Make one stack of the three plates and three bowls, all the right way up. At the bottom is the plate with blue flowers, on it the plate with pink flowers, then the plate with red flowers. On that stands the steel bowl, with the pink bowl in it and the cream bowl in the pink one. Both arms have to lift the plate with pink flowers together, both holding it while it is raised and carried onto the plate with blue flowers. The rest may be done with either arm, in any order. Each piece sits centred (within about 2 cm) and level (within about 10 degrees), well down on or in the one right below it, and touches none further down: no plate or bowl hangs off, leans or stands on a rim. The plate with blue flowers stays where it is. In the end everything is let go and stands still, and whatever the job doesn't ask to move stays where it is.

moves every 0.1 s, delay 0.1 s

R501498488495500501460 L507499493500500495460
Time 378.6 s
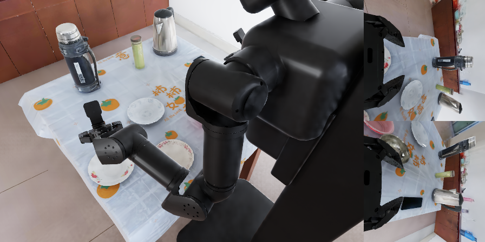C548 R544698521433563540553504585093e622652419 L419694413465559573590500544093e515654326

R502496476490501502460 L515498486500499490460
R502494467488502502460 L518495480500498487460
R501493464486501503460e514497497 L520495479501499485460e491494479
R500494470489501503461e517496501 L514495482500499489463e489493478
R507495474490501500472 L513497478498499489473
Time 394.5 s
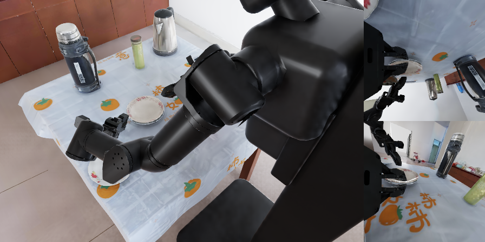C548 R477711485413549489542583538012e599641457 L436711440520552583534417544012e475638340

R522486509506498494500 L494489465500495498500
R521485508506498495500 L497495463499496497500
R524488508506498494500 L497496463499496497500
R528491507506498493500 L497497463499495498500
R528491507507498494500 L499500461499495498500
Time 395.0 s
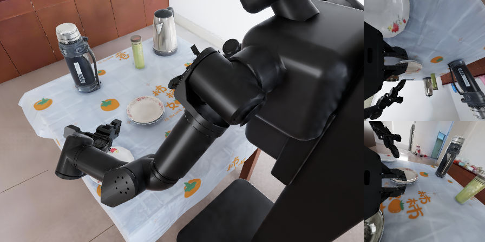C548 R487705488419558492548574547012e609640460 L433707425515551585527416546012e478639328

R529494506507498494500 L500501461499496497500
R531497505506497493500 L499501460499496497500
R530498505506498493500 L499501462499496498500
R530499505507498493500 L500502461500495497500
R531500502507497493500 L501503461500495497500
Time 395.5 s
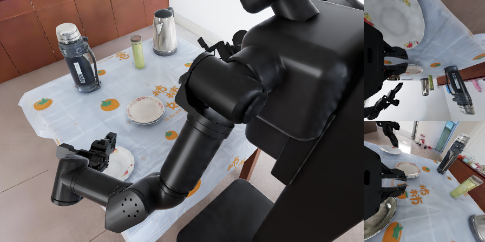C548 R502702492426568497554561558012e621636462 L432706405510550586518414548012e483639314

R532501503506498493500 L500504461499496497500
R531502504506498494500 L501503462499496497500
R532504503507497493500 L500503461499495497500
R532504502507497493500 L501505461499495497500
R531503502506498493500 L501505461499496498500
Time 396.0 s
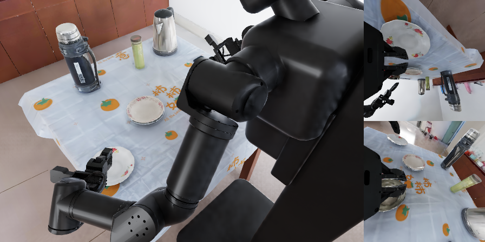C548 R514702494433574502557550566012e630632462 L431707389505550587511413549012e487637305

R532505503506498493500 L501506461499496498500
R531505502506498493500 L500507461499495497500
R532506502507498493500 L500509461499495497500
R530506502507497493500 L499509463499495497500e502489484
R528507502505498494500 L500509467498496497500
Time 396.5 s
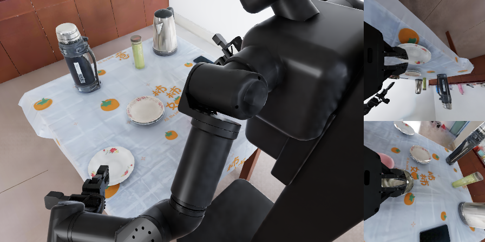C548 R529704496442581509559534573012e639628463 L430709370499549587503413549012e490633297

R520505502504499495500 L502509475498498498500
R516507501503499497500 L502512483499498499500
R512507501 L501514487
R512509500501499498500 L503514490
R510508501 L502511492499499498500
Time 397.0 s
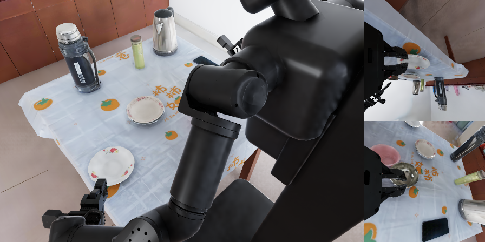C548 R535707497445582512559529575012e642625462 L430713363497550587501413550012e489631295

R508506500 L501509494
R508506500500500498500 L501508494
R508506500 L501507495
R508506501 L501507495
R508506500501500499500 L502508495
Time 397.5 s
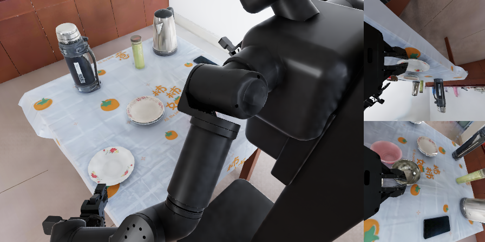C548 R538709497446583512559528576012e643624462 L430716360497550587499413550012e488631296

R506504500 L502506497
R504503498 L502503498
R502501499
L502501499
L502502499
L502502499
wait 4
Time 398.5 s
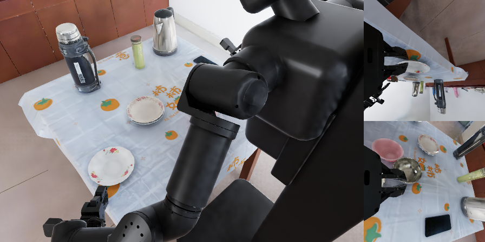C548 R539710497446583513560527576012e644624462 L430718359497550587499413550012e487631297

L500504507500499500511
L500507513500499500511
L500506516501500500509
L499504513
L499504510
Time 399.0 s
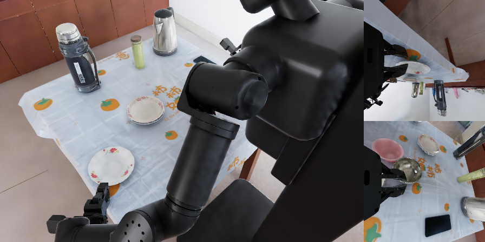C548 R539710497446583513560527576012e644624462 L431720364497550587499413550022e487633299

L499504508
L499504508
L499503508
L500503508
L500502506
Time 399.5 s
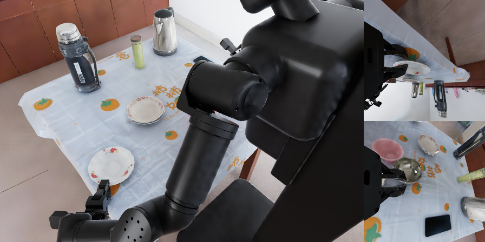C548 R539710497446583513560527576012e644624462 L430722368497550587499413550023e487634301

L500501503
hold
hold
hold
L499500501500499500477
L499500501500500500477
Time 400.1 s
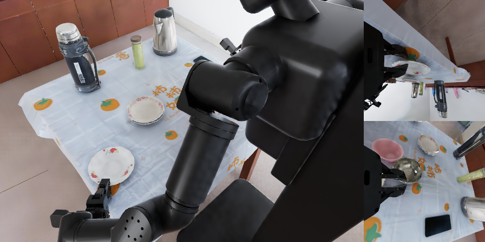C548 R539710497446583513560527576012e644624462 L430723368497550587498413550011e487635302

L499499501500500500485
L500502499499500500495
L501501499500500500495
L501501499500500500495
L500491499
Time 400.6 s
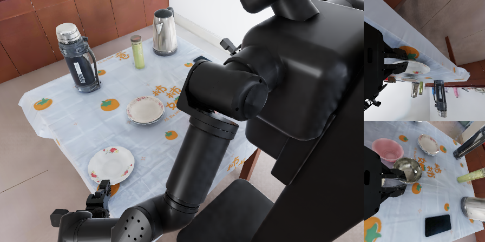C548 R539710497446583513560527576012e644624462 L430722368497550587499413550006e488635301

L500481499
L503472507
L505468515
L502475514
L499487506
